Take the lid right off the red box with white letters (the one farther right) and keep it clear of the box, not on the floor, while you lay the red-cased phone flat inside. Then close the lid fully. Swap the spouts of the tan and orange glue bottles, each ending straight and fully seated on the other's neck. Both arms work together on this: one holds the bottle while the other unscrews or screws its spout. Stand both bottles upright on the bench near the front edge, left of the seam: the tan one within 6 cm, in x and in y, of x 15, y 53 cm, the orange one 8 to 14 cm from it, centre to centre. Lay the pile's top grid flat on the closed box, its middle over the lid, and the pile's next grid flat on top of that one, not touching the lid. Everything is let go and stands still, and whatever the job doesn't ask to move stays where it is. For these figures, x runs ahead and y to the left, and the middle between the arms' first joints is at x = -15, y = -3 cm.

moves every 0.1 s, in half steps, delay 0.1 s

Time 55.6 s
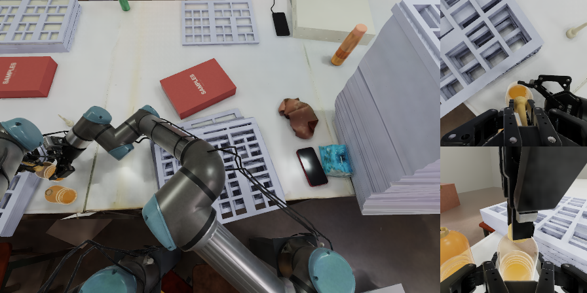C567 R345686303429547448441500581060 L347669304500600500577500564026

L499500497500642500490
L499500497500642500490
L499500497499642502490
L499500497499622502490
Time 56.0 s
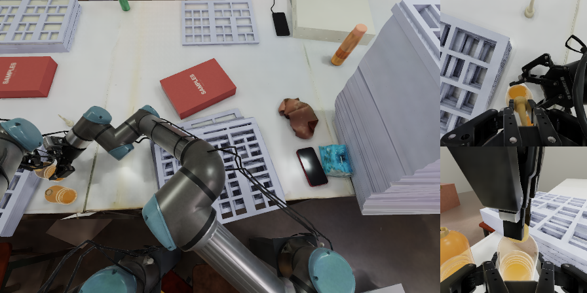C567 R345686303429547448441500581060 L347669304500600500600500510027

L499500497499604502490
L501500498500572500490
L500498500500546500490
L500496500500526500490
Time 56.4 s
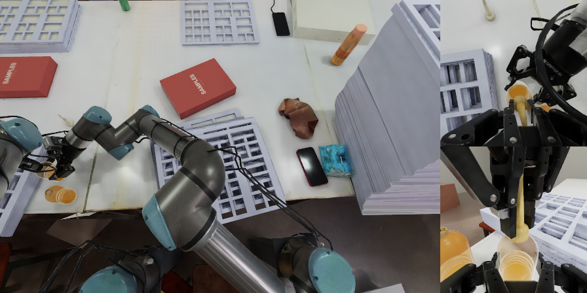C567 R345686303429547448441500581060 L347669304500600500595500470026

L500496500500512500490
L500496500
L500496500
hold
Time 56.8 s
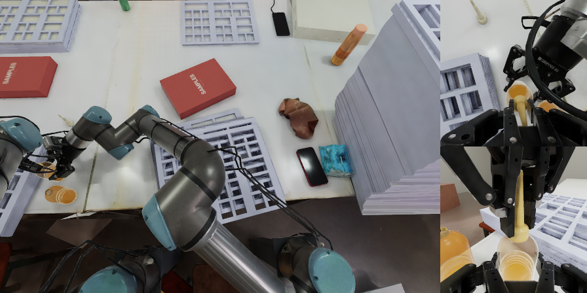C567 R345686303429547448441500581060 L347669304500600500594500465026

hold
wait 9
L499498502500500500518
L499498502500500500518
R500500500500500500524 L499498502500500500518
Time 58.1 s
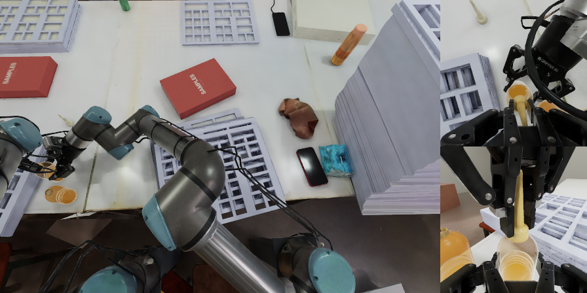C567 R345686303429547448441500581060 L347669304500600500594500465026

R502500501500500500524 L499498502500500500518
R500500500500500500524 L499488502500500500513
R500500500500500500524 L499478502
R507496503500500500519 L500450500
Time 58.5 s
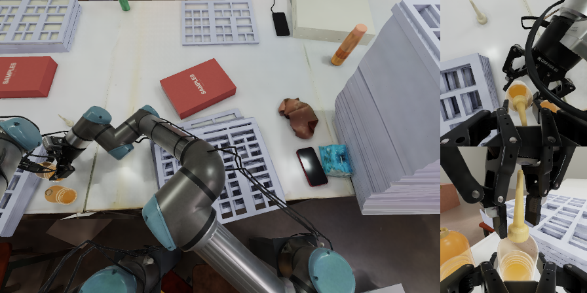C567 R345686303429547448441500581072 L347669304500600500594500465044

R512494508 L500422500
R527482519 L499396506500496500500
R539472529 L499376513500492500500
R557462535 L497386545500472500500
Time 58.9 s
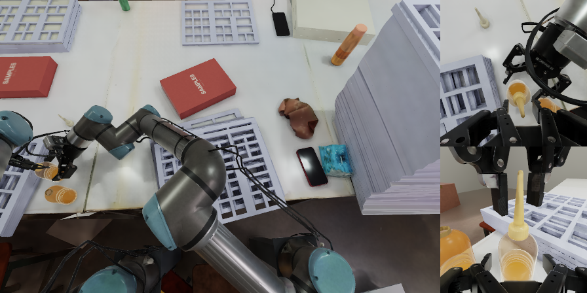C567 R347685304429547448441500581084 L347659304500600500594500465044

R568456538500498500500 L496400575500454500500
R577458520500494500500 L495426612500430500500
R581460500500490500500 L490450641500412500500
R584470466499486502500 L490480656500398500500
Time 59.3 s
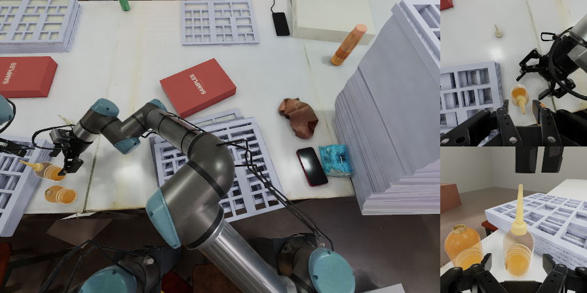C567 R355680308430548447440500580084 L346647314500600500599500486044

R585478435499484502500 L488500662500392500500
R580486416499482502500 L488530655500388500500
R576492405500480500500 L489554649500386500500
R562494418500484500500 L489584638500384500500
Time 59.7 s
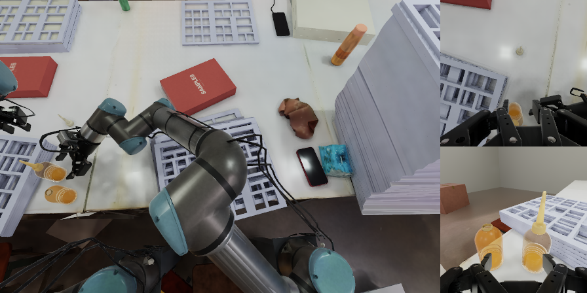C567 R365678300433547442435500576084 L345648333500600500595500531044

R550496430500486500500 L488606631500384500500
R532496453498490499500 L490624623500384500500
R520498472498494499500 L488636618500384500500
R509498484 L489632605500392500500
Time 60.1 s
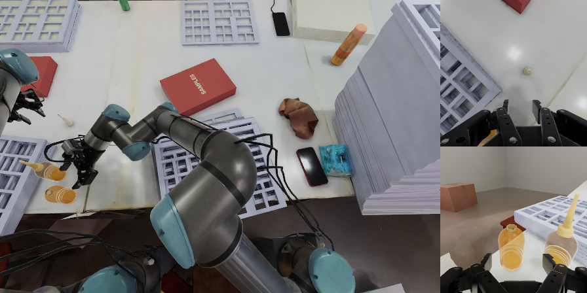C567 R371678293437547439431500572084 L343660349500600500569500572044

R504498491 L492624595500400500500
R501498494 L494598574500422500500
R500498496 L496576557500440500500
L498550539500462500500
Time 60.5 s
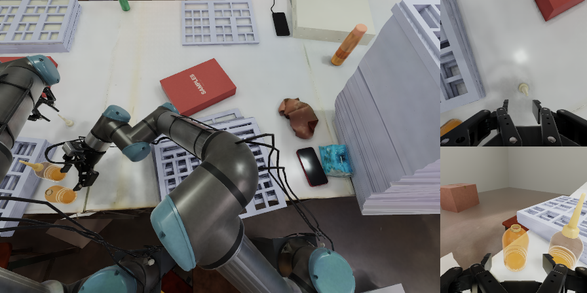C567 R371678292437547438430501572084 L342674359500600500537500593044

L498532523500478500500
L499518513500488500500
L499510506
L500506504
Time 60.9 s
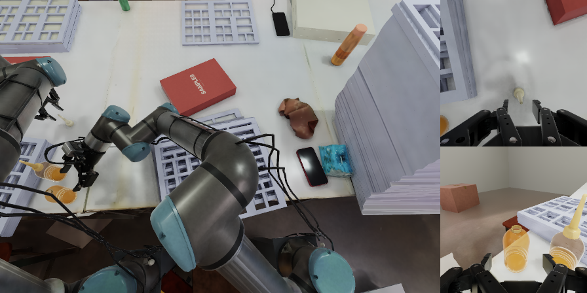C567 R371677291437547438430501571084 L342677362500600500528500596044

L501504503
hold
hold
hold
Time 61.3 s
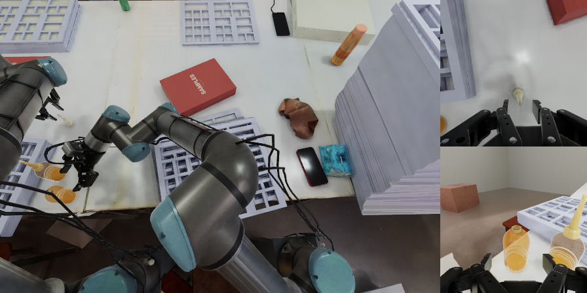C567 R371677291437547438430501572084 L342678362500600500527500596044

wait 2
R494504495 L500512500
R487510490 L498524499
R474518475 L498548499
R463530465 L498568499
R456538456 L499580497
R452542452 L499588497
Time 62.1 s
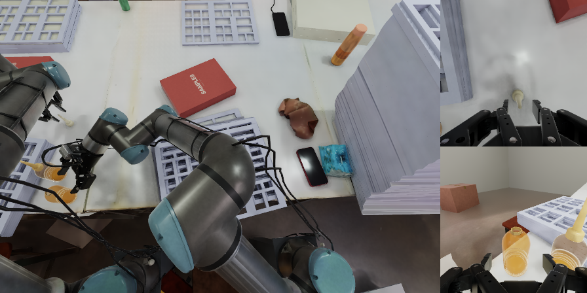C567 R368679289437547438430501572084 L342684363500600500527500596044

R455540455 L499580497
R457536458 L499570497
R467530467 L499552497
R474524475 L500540496
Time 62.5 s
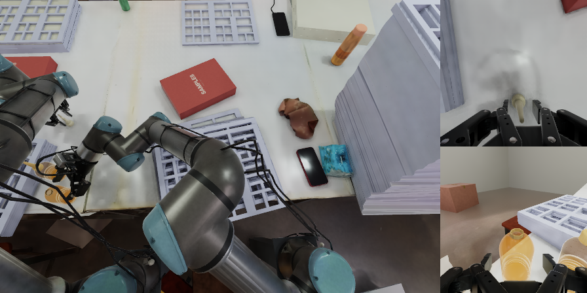C567 R363683283437547438430501572084 L342693363500600500527500596044

R483516484 L500526496
R490512489 L500516496
R494508493500500500460 L499510497500500500460
R497508497500500500460 L499506497500500500460
